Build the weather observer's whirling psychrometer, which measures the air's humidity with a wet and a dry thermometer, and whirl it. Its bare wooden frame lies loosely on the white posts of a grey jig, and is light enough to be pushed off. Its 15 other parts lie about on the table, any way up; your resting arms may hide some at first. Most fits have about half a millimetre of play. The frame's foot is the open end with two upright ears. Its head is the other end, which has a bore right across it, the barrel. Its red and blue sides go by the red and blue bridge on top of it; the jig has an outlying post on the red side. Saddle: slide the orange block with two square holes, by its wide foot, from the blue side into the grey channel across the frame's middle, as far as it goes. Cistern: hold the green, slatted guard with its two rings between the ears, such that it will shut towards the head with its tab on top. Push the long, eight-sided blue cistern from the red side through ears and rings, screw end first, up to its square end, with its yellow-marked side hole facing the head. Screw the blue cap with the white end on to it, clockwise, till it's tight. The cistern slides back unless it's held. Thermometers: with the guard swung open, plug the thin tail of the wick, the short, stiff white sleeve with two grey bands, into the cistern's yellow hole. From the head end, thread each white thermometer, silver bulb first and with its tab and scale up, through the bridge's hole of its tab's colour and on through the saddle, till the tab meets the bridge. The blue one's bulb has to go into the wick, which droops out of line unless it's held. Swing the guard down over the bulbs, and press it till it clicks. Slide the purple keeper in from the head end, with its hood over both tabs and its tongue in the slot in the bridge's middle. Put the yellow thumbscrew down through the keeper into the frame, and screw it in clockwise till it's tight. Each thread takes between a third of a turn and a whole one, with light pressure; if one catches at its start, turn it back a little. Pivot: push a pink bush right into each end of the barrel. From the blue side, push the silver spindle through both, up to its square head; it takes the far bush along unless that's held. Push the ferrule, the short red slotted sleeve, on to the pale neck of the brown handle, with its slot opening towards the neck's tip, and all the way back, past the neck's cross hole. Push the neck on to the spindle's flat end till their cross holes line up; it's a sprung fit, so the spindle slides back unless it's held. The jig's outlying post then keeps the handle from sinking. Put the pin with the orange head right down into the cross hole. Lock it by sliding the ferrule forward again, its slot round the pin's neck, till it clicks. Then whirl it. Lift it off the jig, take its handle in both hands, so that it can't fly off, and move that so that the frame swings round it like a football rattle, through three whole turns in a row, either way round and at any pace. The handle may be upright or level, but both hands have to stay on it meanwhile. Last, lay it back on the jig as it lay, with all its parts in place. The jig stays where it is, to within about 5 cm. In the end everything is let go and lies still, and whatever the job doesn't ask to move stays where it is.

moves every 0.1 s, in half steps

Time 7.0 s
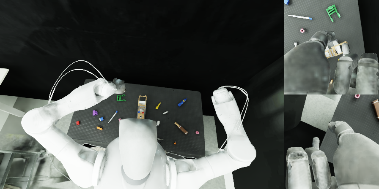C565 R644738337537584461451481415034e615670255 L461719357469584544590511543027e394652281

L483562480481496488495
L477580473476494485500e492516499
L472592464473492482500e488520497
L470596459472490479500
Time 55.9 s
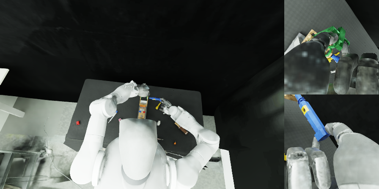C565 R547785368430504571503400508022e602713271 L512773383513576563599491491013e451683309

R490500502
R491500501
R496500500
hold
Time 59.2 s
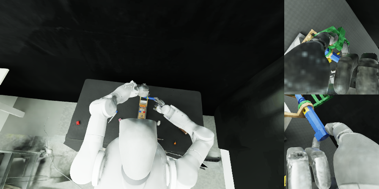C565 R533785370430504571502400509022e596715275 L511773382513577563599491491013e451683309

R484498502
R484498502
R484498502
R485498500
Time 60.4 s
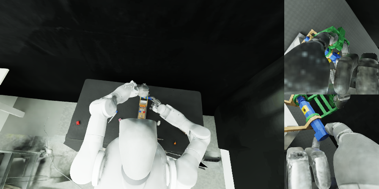C565 R525785370430505571502400509022e593717278 L512773382513577563599491491013e451683309

hold
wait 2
R496498500500498500490
R495498502501496498490
R496498500
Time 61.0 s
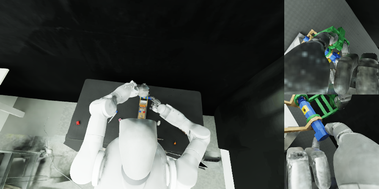C565 R525784371429505571501400509022e592716278 L512773382513577563599491491013e451683309

hold
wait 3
R493500501
R488500502
R486500503
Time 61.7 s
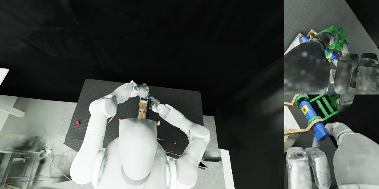C565 R523784371429505570501400508022e592717279 L512773383513576563599491491013e451683309

R486498503501500503490
R491500501
hold
hold
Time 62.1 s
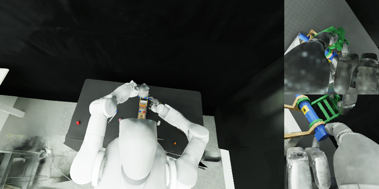C565 R522784371429504570502400508022e591717279 L512773383513576563599491491013e451683309

hold
R496498500
R493498501
R491500501
R491500501498498499490
R494500500
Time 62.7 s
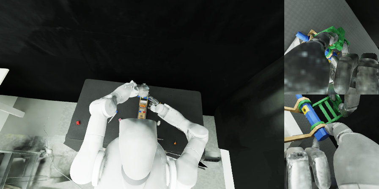C565 R520784371429505570502400508022e590717280 L511773383513576563599491491013e451683309

hold
hold
hold
L500500500500500500514
L500500500500500500506
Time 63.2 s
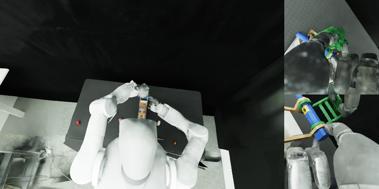C565 R520784371429505570502400509022e590717280 L511773383513576563599491491015e451683309

L499498502500500500513
L499496502500500500508
L497498501500500500505
L497498501
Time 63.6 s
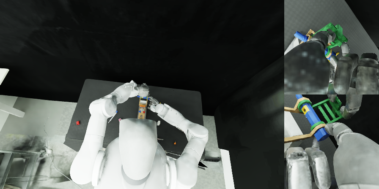C565 R520784371428505570502400509022e590717280 L512773383513576563599491491023e451682309

hold
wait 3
L497482486
L495464470
L467470464495486491513
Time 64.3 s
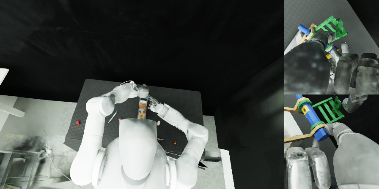C565 R520784371428505570502400509022e590717280 L510769378513577562599489493026e447676309

L444488459487474484513
L426506460483464478507
L417516461480460474500
L413522459479458474500
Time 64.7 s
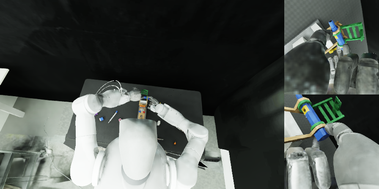C565 R520784371428505570502400509022e590717280 L495770369511583555594473521035e431671307

L413522459479456474500e428500485
L413524459478458475500e428506480
L416522458479458474500
L414524457479458474500
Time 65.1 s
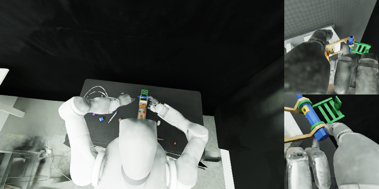C565 R520784371428505570502400509022e590717280 L477775359513589544576463553035e415673303

L414524457478458475500
L416524458479458474500
L416524458480458474500e418532448
L414526457478456475500e419532440
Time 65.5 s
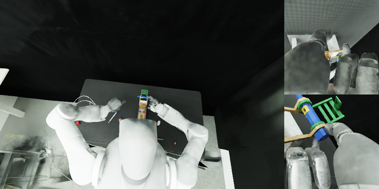C565 R520784371428505570502400509022e590717280 L459780350518592535547461579035e400678294

L412526456478456475500
L415524455479458474500
L415524455479458474500
L417526456479458474500e447522434
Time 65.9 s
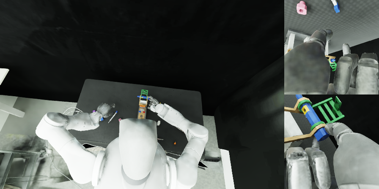C565 R520784371428505570502400509022e590717280 L441785341527593527512470595035e388681282

L417526456479458474500e451522431
L413526454478458475500
L415524455478460475500
L415524455479458474500
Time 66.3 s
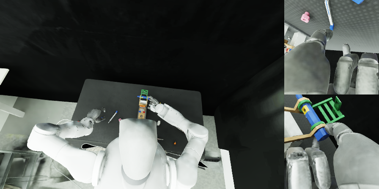C565 R520784371428505570502400509022e590717280 L423791332538590521477487596035e380684270

L415526455479458474500
L431522462483466480500
L446516468487474484500
L472508484493488491500
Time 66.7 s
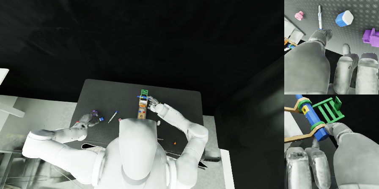C565 R520784371428505570502400509022e590717280 L410794325546587521455502589035e377685263

L493504495
hold
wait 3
L506522502
L511544505499498502500
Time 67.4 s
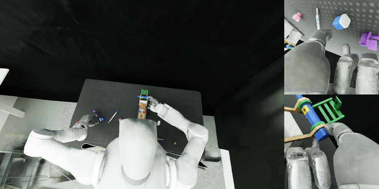C565 R520784371428505570502400509022e590717280 L410798325546587521454503589035e378687265

L517548505
L517546505
L516536504
L512528503
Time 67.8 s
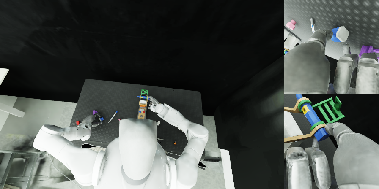C565 R520784371428505570502400509022e590717280 L413806326545587521454503589035e382694271

L508520501e503522497
L506516500e499520491
L501514498
L504512500
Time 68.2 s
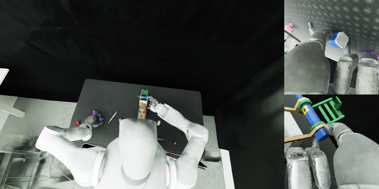C565 R520784371428505570502400509022e590717280 L414809327545587521454503589035e383697271

L503506499
hold
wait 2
L501500503500500500492
L503500503500500500492
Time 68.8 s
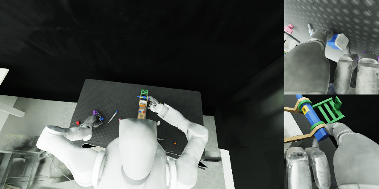C565 R520784371428505570502400509022e590717280 L414810327545587520454503589034e383698271

L503500503500500500492
L503500503
L501500503500500500475
L499500502500500500476e496504490
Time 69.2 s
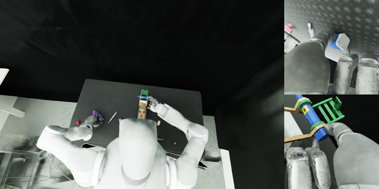C565 R520784371428505570502400509022e590717280 L415810328545587521454503589022e384698271

L500500500500500500480e496504490
L497502497500500500481
L501500503500500500481
hold
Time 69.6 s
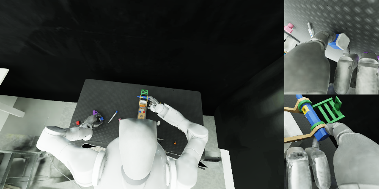C565 R520784371428505570502400509022e590717280 L415810328545587521454503589022e383698271

hold
hold
hold
hold
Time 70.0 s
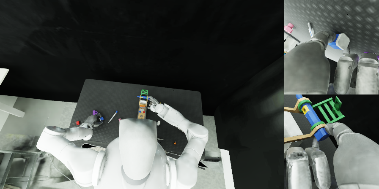C565 R520784371428505570502400509022e590717280 L415810328545587521454503589022e383698270

L500476500
L500452500
L528448525494506498490
L561452545488512497490
